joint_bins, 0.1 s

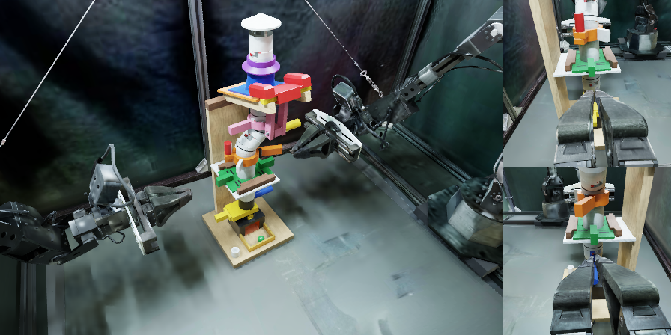R joints -66 14 44 -75 -81 31, 231 -130 179, -14 99 0, 99 14 0, 0. L joints 53 7 56 50 -72 -20, 209 112 179, 10 -99 1, -99 -10 -1, 0. Camera -225 189 633, 67 -32 -67, -42 -91 1

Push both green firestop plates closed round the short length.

128 128 128 128 128 128 0 128 128 128 128 128 128 0
